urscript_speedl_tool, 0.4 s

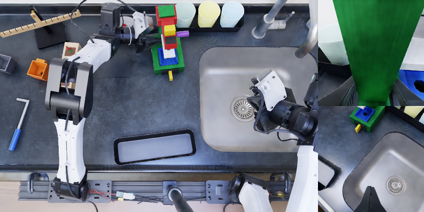R 236 648 175, -37 80 47, 79 0 61, 0. L 6 813 451, 96 25 14, 15 0 -99, 36. Camera 885, 0 97 24, 100 0 0

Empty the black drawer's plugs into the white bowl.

speedl(in_tool([0.000, 0.000, 0.000, 0.00, 0.00, 0.00]), a=5) # right
rq_move(255) # right
speedl(in_tool([0.003, 0.004, 0.002, -0.01, 0.02, 0.02]), a=5) # left
rq_move(105) # left
